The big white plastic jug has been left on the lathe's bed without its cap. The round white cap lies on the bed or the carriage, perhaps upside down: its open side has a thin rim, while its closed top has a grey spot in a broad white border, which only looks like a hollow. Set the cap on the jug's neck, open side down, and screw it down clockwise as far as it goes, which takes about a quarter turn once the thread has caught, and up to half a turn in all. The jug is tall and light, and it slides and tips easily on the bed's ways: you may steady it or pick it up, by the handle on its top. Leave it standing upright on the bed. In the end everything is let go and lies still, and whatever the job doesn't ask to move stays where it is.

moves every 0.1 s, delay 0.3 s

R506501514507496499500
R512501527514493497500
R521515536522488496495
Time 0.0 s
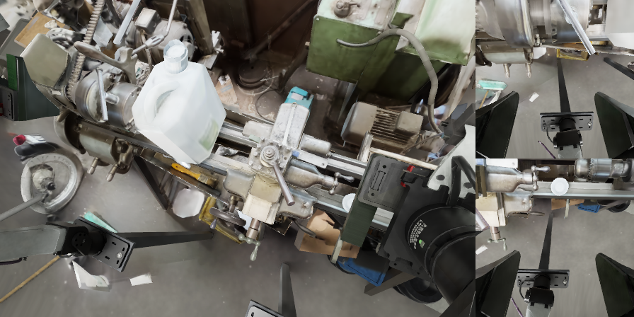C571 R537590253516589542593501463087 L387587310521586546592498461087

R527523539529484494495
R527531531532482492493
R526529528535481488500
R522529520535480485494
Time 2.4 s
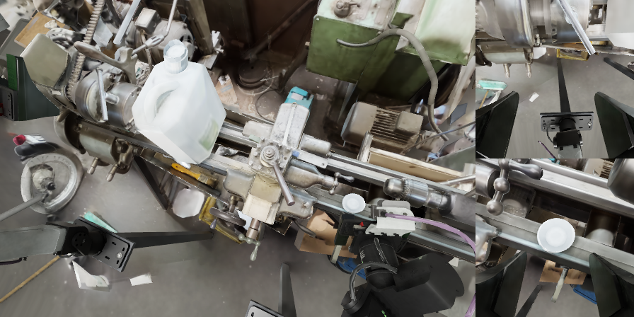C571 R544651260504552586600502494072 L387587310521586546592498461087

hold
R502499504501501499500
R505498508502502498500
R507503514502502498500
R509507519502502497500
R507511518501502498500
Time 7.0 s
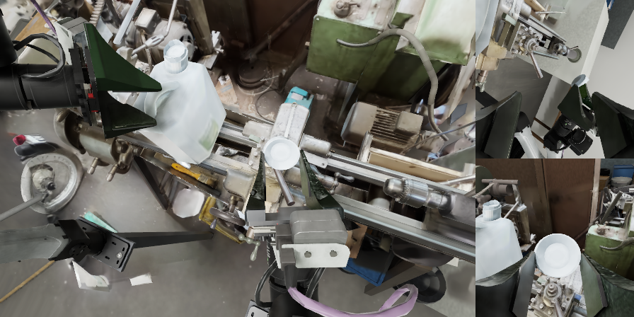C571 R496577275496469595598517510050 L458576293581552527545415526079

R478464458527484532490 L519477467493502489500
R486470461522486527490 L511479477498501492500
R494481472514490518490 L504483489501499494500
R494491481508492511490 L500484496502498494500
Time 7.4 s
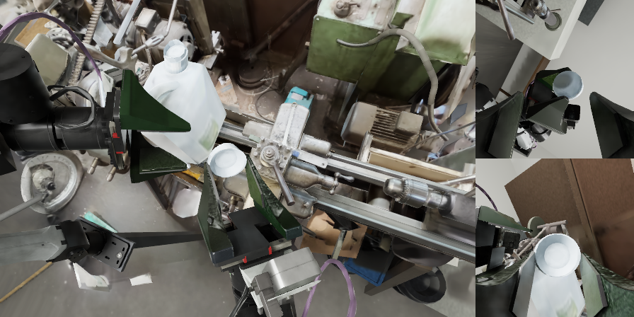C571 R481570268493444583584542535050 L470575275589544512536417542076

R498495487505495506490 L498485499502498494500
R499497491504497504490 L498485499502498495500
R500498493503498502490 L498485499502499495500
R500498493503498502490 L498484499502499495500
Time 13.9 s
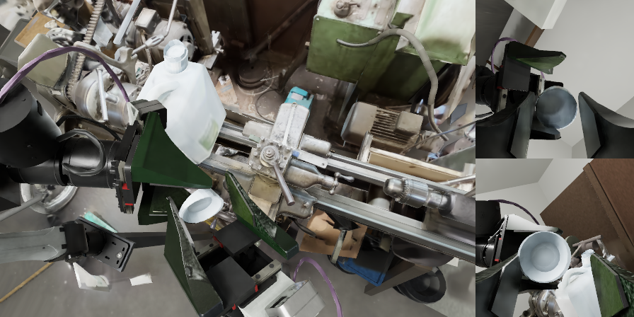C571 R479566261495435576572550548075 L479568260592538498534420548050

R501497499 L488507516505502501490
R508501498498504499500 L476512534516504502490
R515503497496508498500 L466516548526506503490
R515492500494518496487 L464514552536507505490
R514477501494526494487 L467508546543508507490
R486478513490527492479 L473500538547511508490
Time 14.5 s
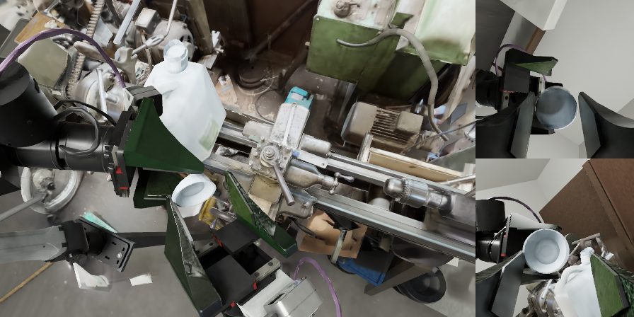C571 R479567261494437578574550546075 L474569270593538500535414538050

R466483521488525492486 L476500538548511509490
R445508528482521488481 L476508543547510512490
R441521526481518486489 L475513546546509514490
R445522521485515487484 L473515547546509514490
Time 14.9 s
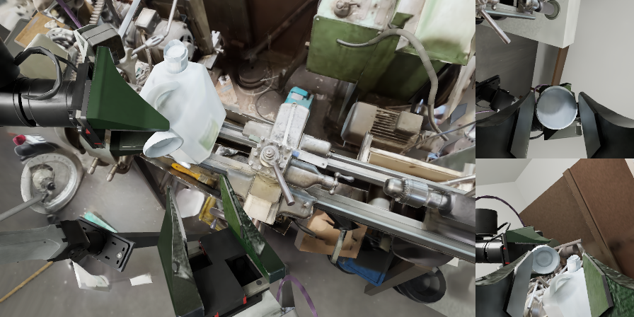C571 R473560264504443582583547529049 L464565283593536510537407495050

R450514520490513490490 L472516548547510515490
R453521527491512490486 L469520549547510516490
R453528532491510490491 L469523550547510517490
R457534532492509490487 L467526550546510519490
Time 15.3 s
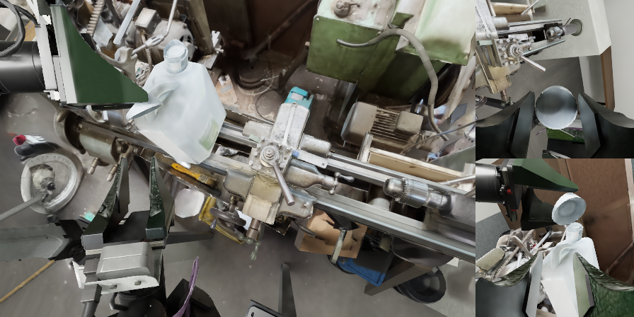C571 R448573275504462592595531508029 L456564296591537520542424451050

R457538531492508490492 L466527549545510520490
R458545528492507489490 L468528550542511520490
R458549526492507488494 L470530550539511520490
R464547520493506490495 L485529547528511516490
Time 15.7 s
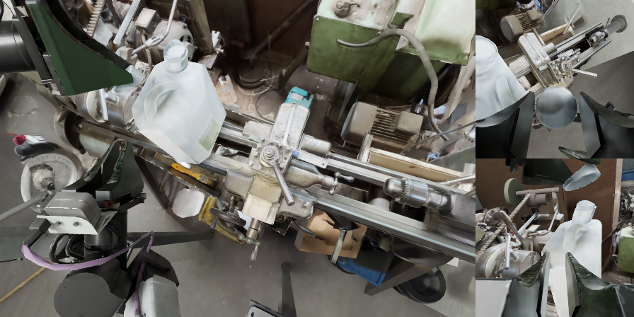C571 R432586288508473596599516496013 L446566309588537530543462418050

R470541515494504491500 L499530543518511512490
R479528508497502495496 L509527534508508508490
R484517504499501498500 L510517526503504504490
R489507500 L505506516502501502490
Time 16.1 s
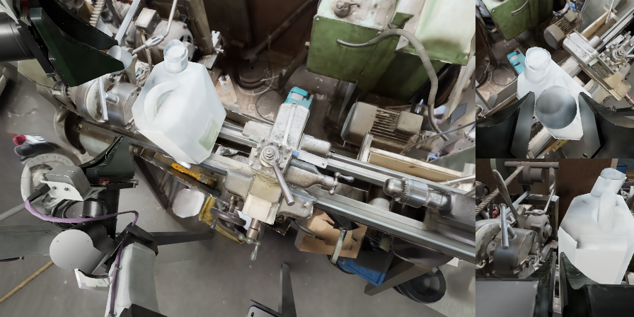C571 R420603296511480597599502489001 L440573321586540532537495407050

R491502498 L502500511
R493499497 L500502509
R493499497 L500506508
R493499498 L500508508
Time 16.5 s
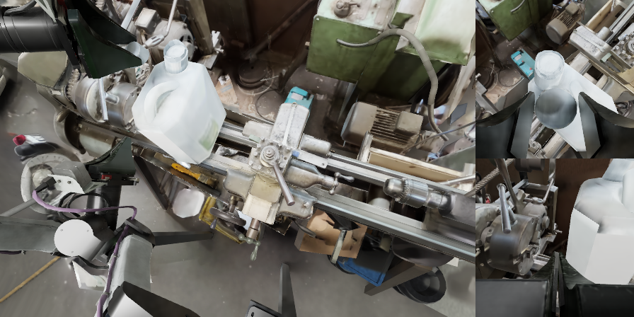C571 R418608298512482598599498487000 L442575326587541529532499405050

R493499498 L500508508
R494499498 L499507508
R497499498 L499505506
R499498499 L498502504
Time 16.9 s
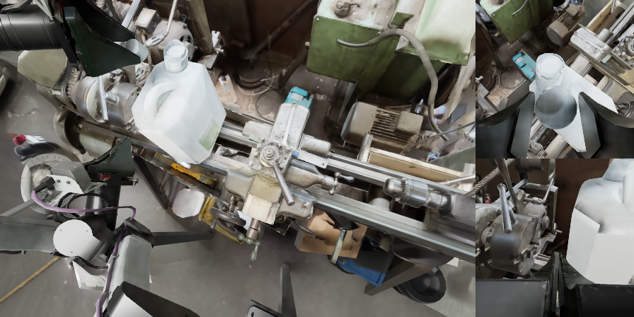C571 R417608298512481598599498487000 L443576326587541528532499405050

R500497500 L497500503
R500498500 L497500503
L497500503
L498500502
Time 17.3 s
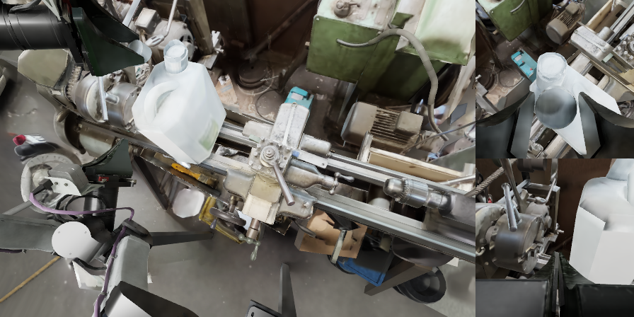C571 R416608298512481597599499488000 L443577327586542528532498405050

hold
hold
hold
hold
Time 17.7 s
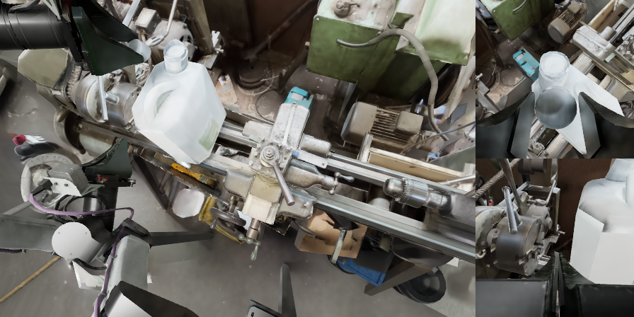C571 R416607298512480597599500488000 L442577328586543529533499406050

R501500503 L503499501
R502500505 L506500502
R502500506 L507501502
R502500509500499499500 L509504502
R503501511 L512504502
R502501511500498499500 L512502502
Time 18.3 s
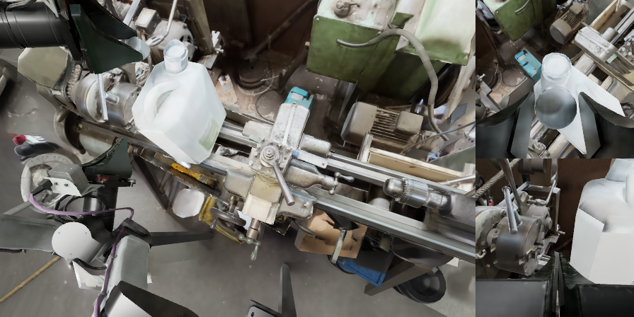C571 R416607298512480597599501488000 L442576328585542530534500406050

R503502513500497498500 L513502501499501499490
R503502515501497498500 L515502500
R502502514500497498500 L515501500
R501502514500496499500 L516501501
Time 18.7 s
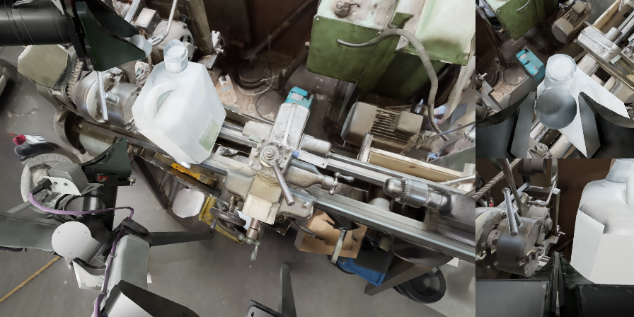C571 R417607298512480597599501488000 L443577330585543531534500406050

R501501514500496499500 L516501501499501498490
R500501513500496499500 L515501500498501498490
R501501514500496499500 L516501500498501498490
R501502514500496499500 L516501500498501498490
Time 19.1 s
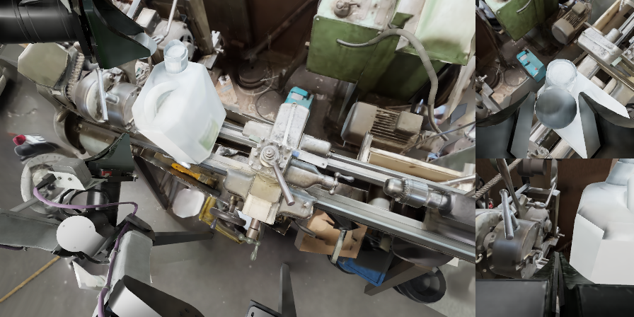C571 R418607301511479597599500489000 L446578331585543531534501406050

R501503514500496499500 L516501499
R501503514500497499500 L516501499
R500504514500496499500 L516501500
R500503514499496499500 L516501500
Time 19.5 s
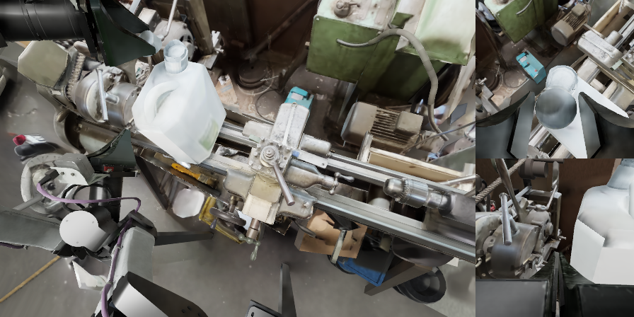C571 R418606303510478597599501490000 L448578332585542530533500406050

R501503514499497499500 L516502500
R502502515499497499500 L516502500498501498490
R501503513499497499500 L516501500498501498490
R502504514499497498500 L516502500498501498490
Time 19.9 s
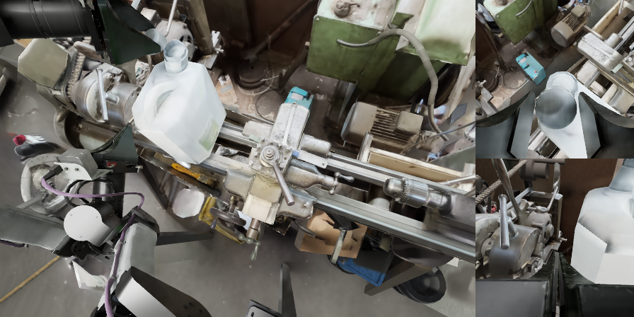C571 R419606305509477597600501491000 L450578333585542530533500406050

R502505514499497498500 L517502500498501498490
R502505514499497499500 L516503499
R502504514499497499500 L514505499
R502504514499497499500 L513507498
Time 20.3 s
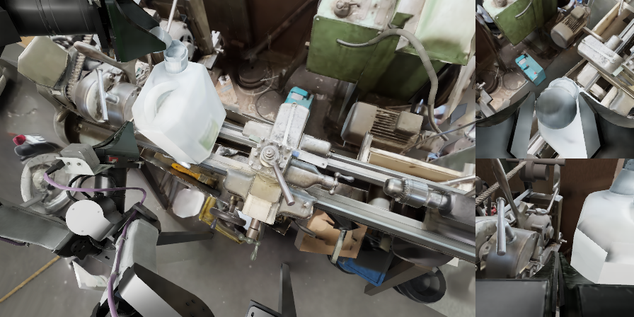C571 R419606307508477597600500491000 L452578334586542530533500406050

R502504513499497499500 L512508498
R501504511498498499500 L511512497497501499490
R500504509498498499500 L509517496496501500490
R500504507 L508519495496501500490
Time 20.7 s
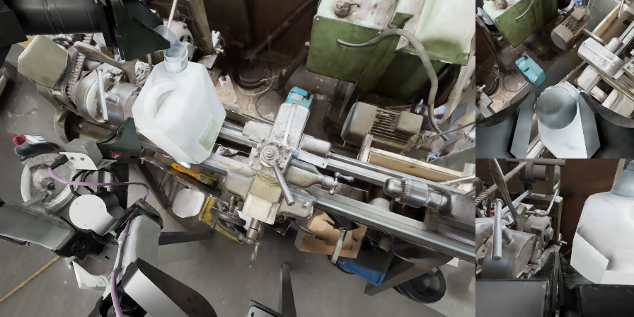C571 R420606310508476597600500492000 L454578335586541530533501406050

R500504507 L508518495496501500490
R501505506 L508515494497501499490
R501504506 L506513492496501500490
R501502504 L505516490495501500490
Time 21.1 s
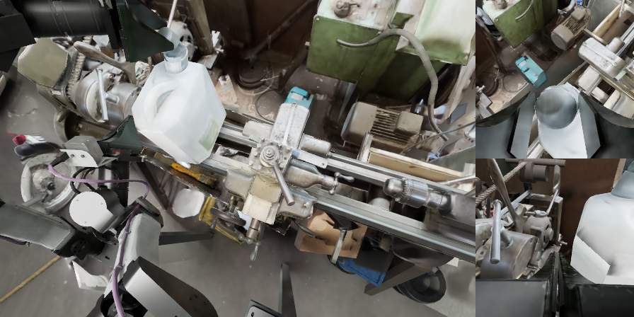C571 R420606310508477597600500492000 L455581336586541530533501405050

L503518488495501501490
L503520488494501501490
L502522487494501502490
L502525487493501503490
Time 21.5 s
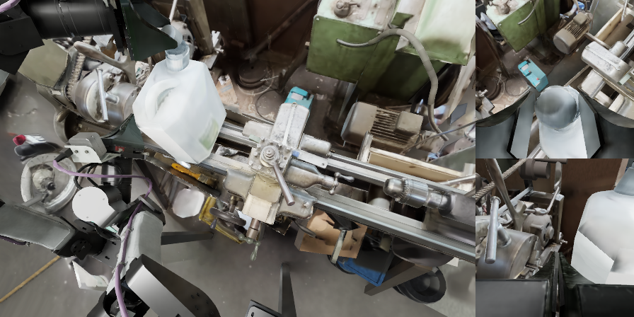C571 R421608312506478597600499493000 L456581337587538531533502406050

L502528486492501504490
R500500500 L500500500500500500490
hold
hold
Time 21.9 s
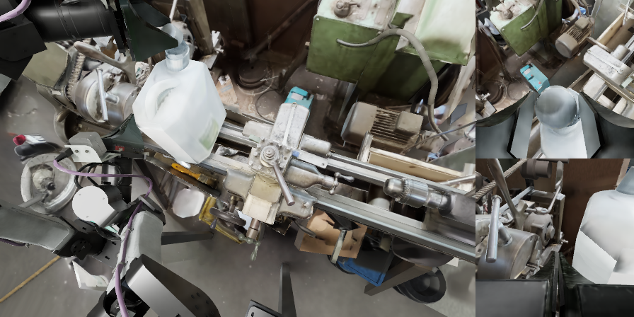C571 R420608312506478597600499494000 L456581337588535532533504406050

L502504497
L502505497
L502505497
L502504498
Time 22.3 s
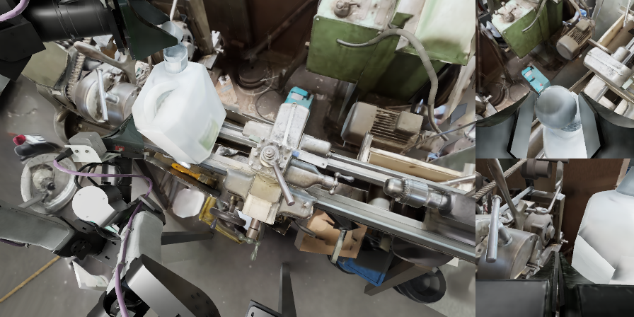C571 R420608312506478597600499494000 L456580337588534533533505406050

L501504499
L501502499
hold
hold
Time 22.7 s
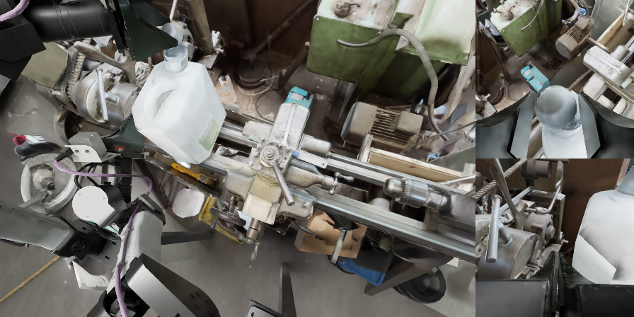C571 R420608312506478597600499494000 L456580337588535532533504406050

L499501499
L499501497497500501490
L499500495496500502490
L499500493494500503490
L500500492494500503490
L500500490494501503490
L502500491495501502490
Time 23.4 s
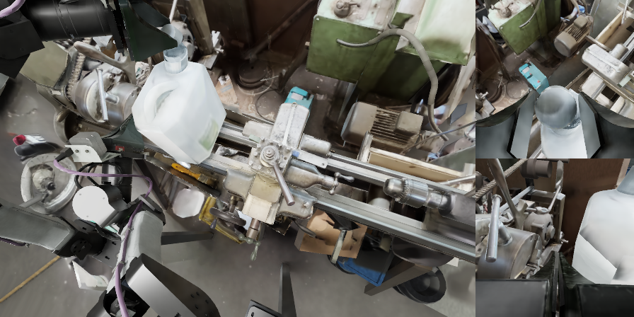C571 R420608312506478597600499494000 L456580337587538531533502406050

L504498492496501501490
L504498494
L504498495
L503499496
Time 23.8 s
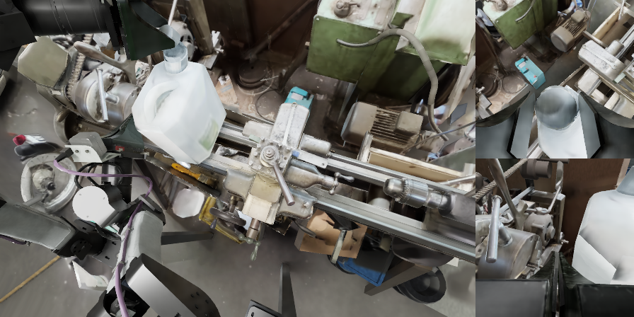C571 R420608312506478597600499494000 L455579335586541530533499406050

L503500496
L503499496
L503499497
L503499497
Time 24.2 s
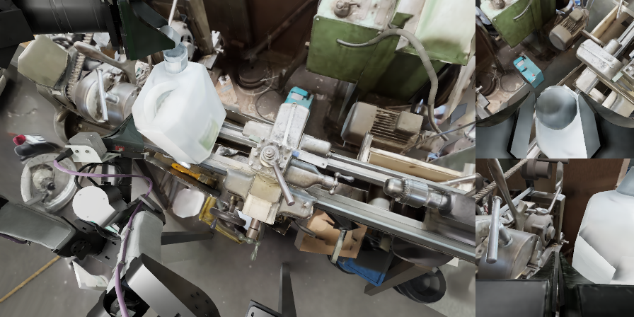C571 R420608312506478597600500494000 L456579335586542529533499406050

L501499498
hold
hold
hold
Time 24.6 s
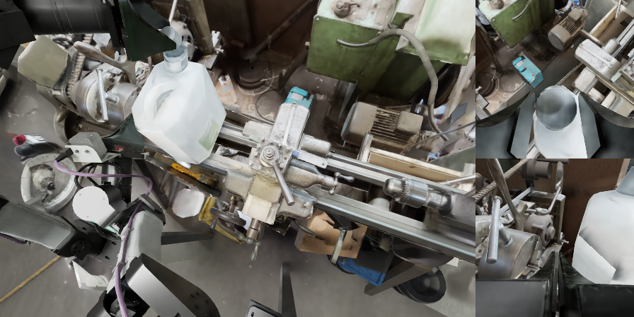C571 R420608312506478597600500494000 L456579334586542529532498405050

L501499498
L501499497
L502499496
L501499497
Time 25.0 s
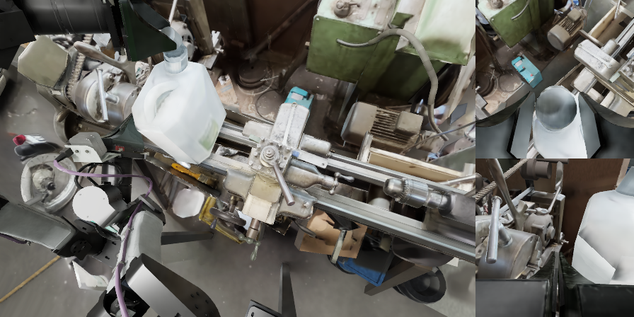C571 R420608312506478597600500494000 L456579334586542529532498405050

L500500498502500499490
L499502499
L499503499
L499496499504500498490
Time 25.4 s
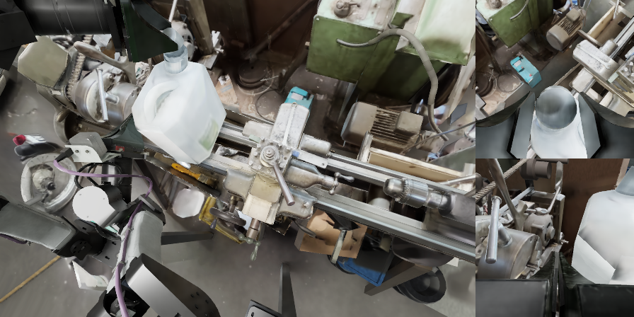C571 R420608312506478597600500494000 L457580333586542528532497405050

L499491499505500497490
L499490499506500497490
L498493498505500497490
L498495497504500498490
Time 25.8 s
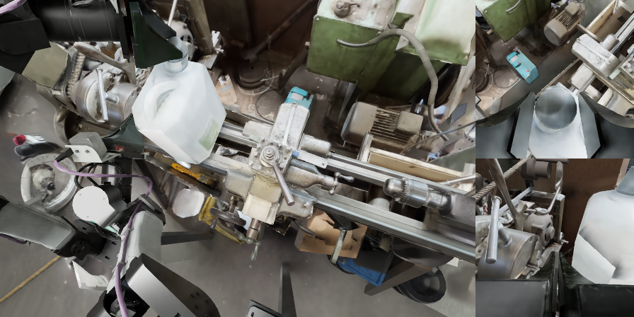C571 R420608312506478597600500494000 L457585334586544527532495405050

L498497497504500498490
L498498497503500498490
L497500495
L497503495501500500490
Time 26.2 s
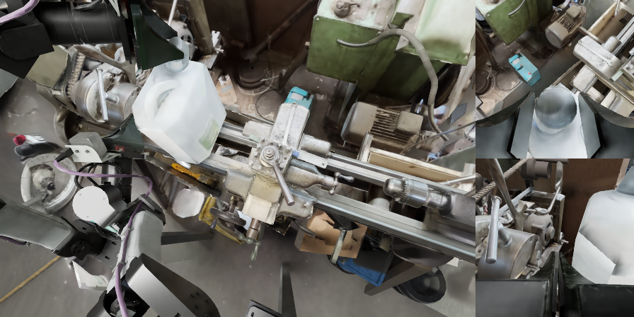C571 R420608312506478597600500494000 L458585334586542528532497405050

L497503495
L497503496
L497503496
L497503496
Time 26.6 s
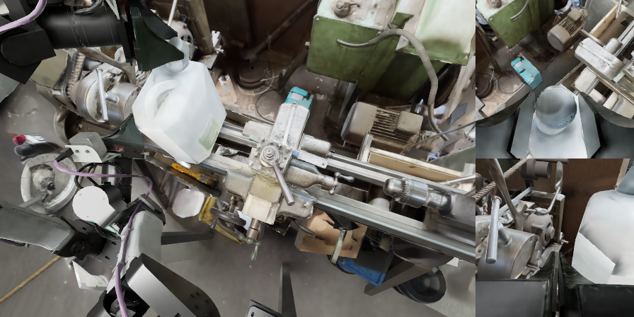C571 R420608312506478597600500494000 L457585334587540529532498405050

L497503496
L497503496
L497503496
L498503497
L498503498
L499503499
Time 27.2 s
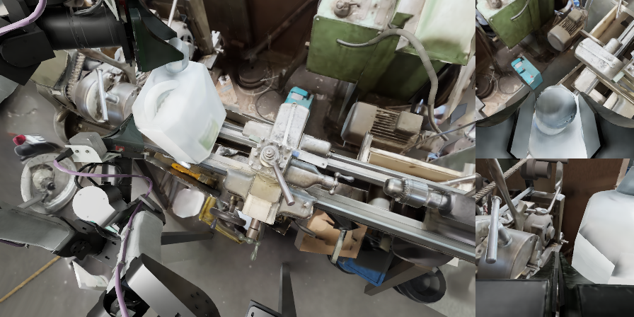C571 R420608312506478597600500494000 L457585333587540529532498405050

L499503499
L499503499
L499503499
L499503499
L499503499
L499502499
L499503499
L499503499
L499502499
L499503499499500501520
L499502499499500501520
L499502499499500501518
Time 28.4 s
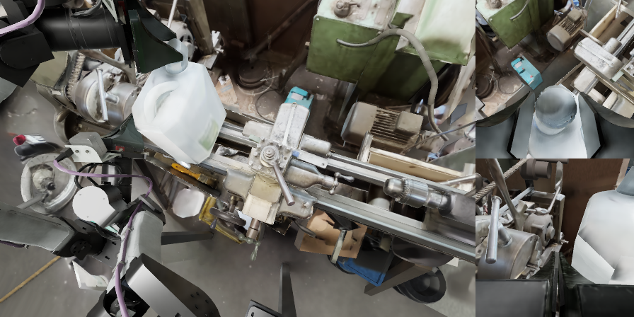C571 R420608312506478597600500494000 L457585333587540529532498405050

L502493503
L504488505505500497500
L504488506505500497500
L504488506505500497500
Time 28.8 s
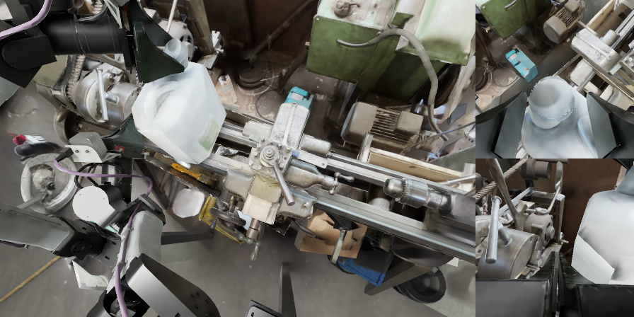C571 R420608312506478597600500494000 L456589331585545527533495406069

L501488510505494498514
L497488514505487499514
L493488514504477500508
L490488511503470500500
L489488506503465499500
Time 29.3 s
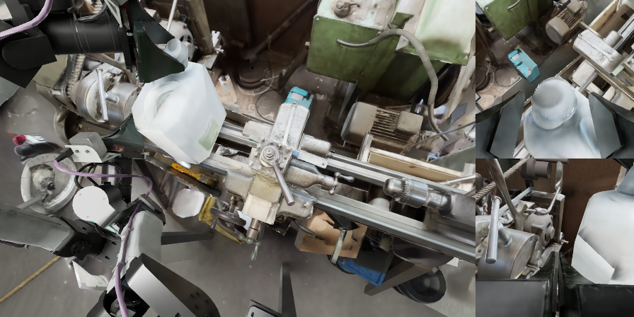C571 R420608312506478597600500494000 L456589333584544532536498407082

R501500501 L488487504503463497500
R502500501 L487489505502462496500
R502500501 L486492506502462496500
R503500501 L485494507502462497500
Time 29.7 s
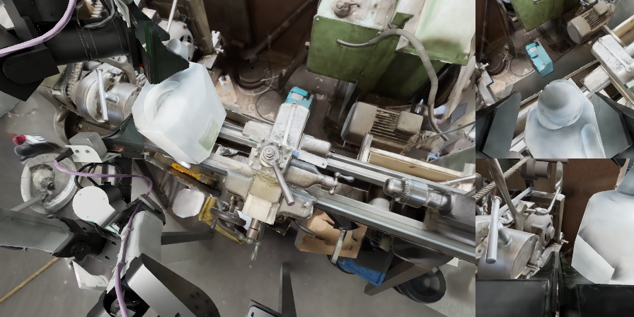C571 R420608312506478597600500494000 L455588334571546553558502419082

R504500502 L484495506502462497500
R504500502 L483496504502461497500
R505500502 L482499504501460497500
R504500502 L481504503501459499500
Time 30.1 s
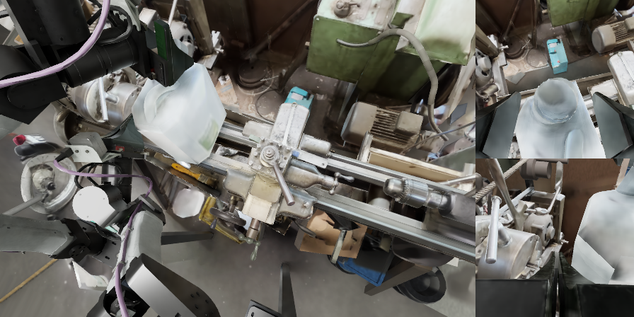C571 R420608312506478597600500494000 L455588333551545573580504441082

R503500501 L482510503500458501500
R503500501 L483518502499459503500
R503500501 L483520500499460504500
R502500500 L486516500500466503500
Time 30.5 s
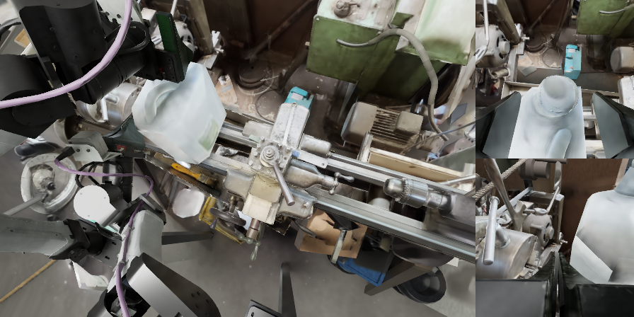C571 R421608312507478597600500493000 L453585333526542587596503470082

L489512500500472503500
L493508501501481502500
L496506502501487501500
L494508501500492503500
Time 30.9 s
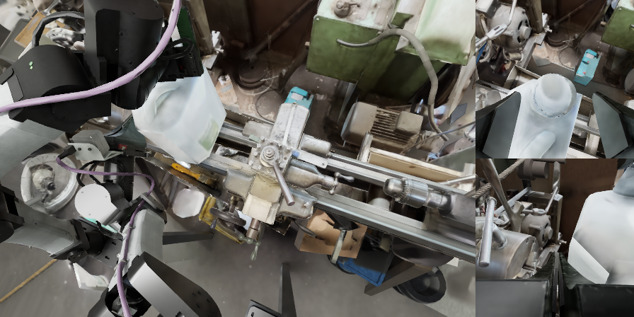C571 R422608313507478597600500492000 L455588333499542591600502500082

R499497499 L494508501500494503500
R500497499 L493510500500495504500
R500497499 L494510500500495504500
R500496499 L494510500499496504500
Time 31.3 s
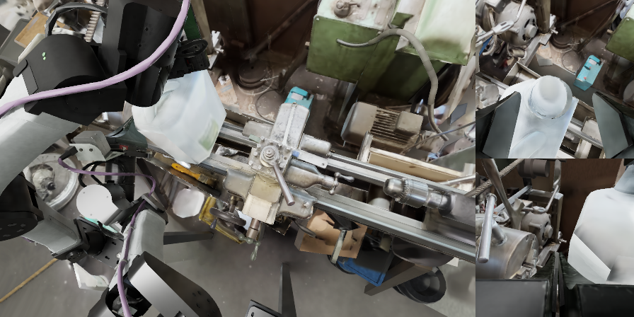C571 R422609313506478597600499493000 L455587334494541591600500507082

R500496500 L495510500499496504500
R500496500 L496510500499497504500
R500496500 L498508500499498503500
R500496500 L499503500
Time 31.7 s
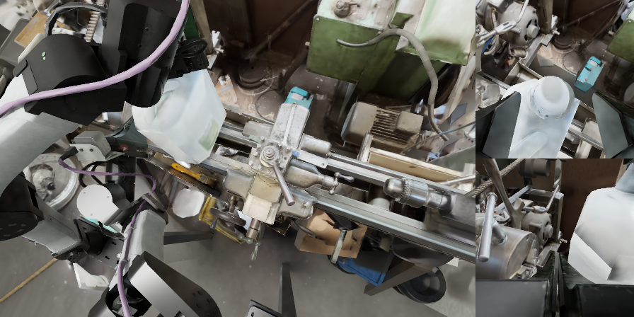C571 R422609313506479597600499494000 L454588334492541591600501509082

R500496500
R500496500 L500498500
R500496500 L500497500
R500496500
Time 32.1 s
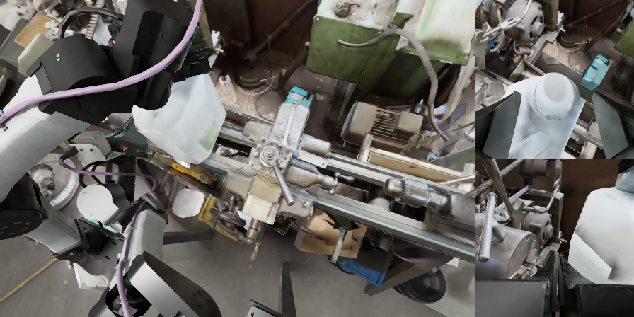C571 R422609313506479597600499494000 L454590334489542590599504511082

R500497500
R500497500
hold
hold
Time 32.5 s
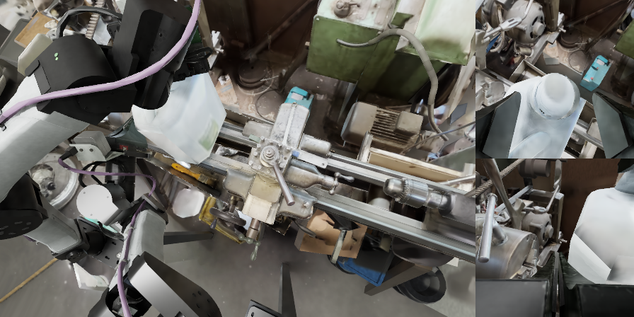C571 R422608313506478597600499494000 L454590334489542590599503511082

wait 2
L500498501500500500480
L499497501501499500480
L499498501500499500481
L499501501500499501493
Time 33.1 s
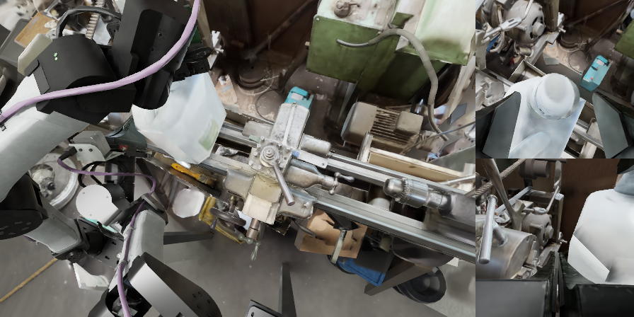C571 R422608313506478597600499494000 L454589334489541590599503511075

R500499500 L499503501500499501488
R501499500 L499504501500499501492
L499504500500499501460
R502500500 L500503500500500501460
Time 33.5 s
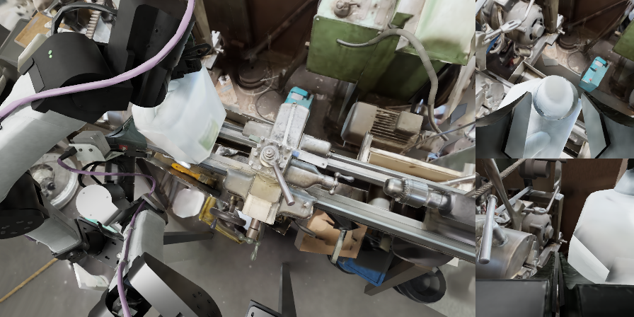C571 R422608313506478597600499494000 L454588334489541591599503511054

R502501500 L507505502499507500460
R502502500 L514506503499515500460
R502502500 L514511500497522501460
R502502500 L513516496493526503490
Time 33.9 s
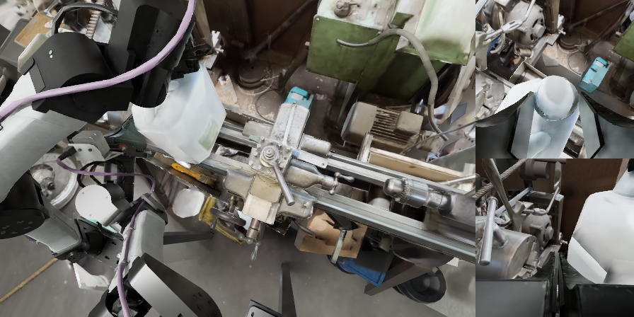C571 R422607313506478597600500494000 L454588334488540591599503512050

R502503500 L512517495492529503490
R502503499 L510519496491529504490
R501504499 L507520495491529504490
R501504499 L507521494491529504490
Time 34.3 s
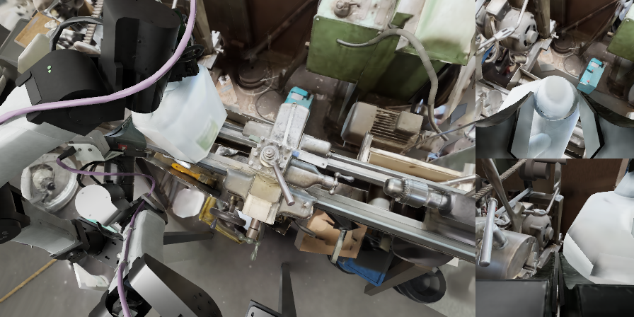C571 R422607313506478597600500494000 L455588334501538592600504498050

R501503499 L506522493491530505490
R501503499 L506523491491530505490
L505523490491532506490
L504523489492533506490
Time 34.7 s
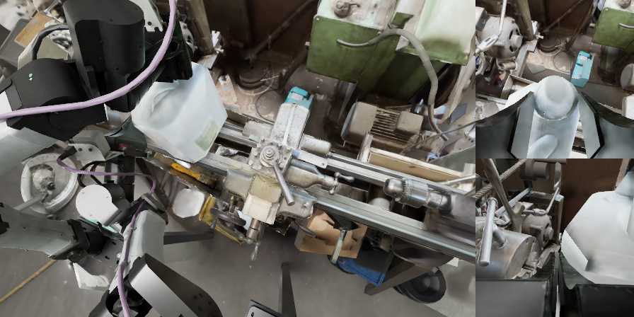C571 R422608313506478597600499494000 L455588334519540590597503478050

R501499500 L503521488492534505490
R502499500 L502520487493534505490
R502499500 L501518487494533505490
R503499500 L499516486495533505490
